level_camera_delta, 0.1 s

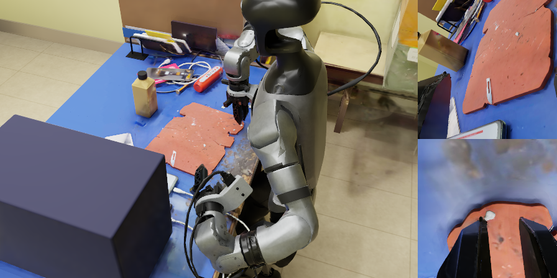R 88 746 885, 11 99 -8, -57 0 -82, 16. L 2 697 629, -1 14 99, 58 81 -11, 56. Camera 783, 0 68 73, 100 0 0

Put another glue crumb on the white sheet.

R500502502500503500501 L500500500500500500499
